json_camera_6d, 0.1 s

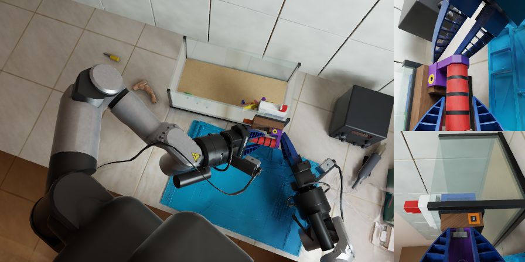R 255 22 991, -30 -92 25, 0 27 96, 23. L 183 25 993, 82 -15 55, -18 85 50, 31. Camera 1055, 0 -27 -96
{"right": {"position": [0.255, 0.022, 0.991], "rotation": [0.953, -0.292, 0.084, -0.003, 0.267, 0.964], "gripper": 0.023}, "left": {"position": [0.183, 0.025, 0.993], "rotation": [0.547, 0.510, -0.664, -0.180, 0.846, 0.501], "gripper": 0.031}}

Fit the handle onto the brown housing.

{"right": {"position": [0.252, 0.023, 0.989], "rotation": [0.951, -0.297, 0.087, -0.005, 0.266, 0.964], "gripper": 0.022}, "left": {"position": [0.185, 0.025, 0.991], "rotation": [0.542, 0.511, -0.667, -0.178, 0.845, 0.504], "gripper": 0.031}}
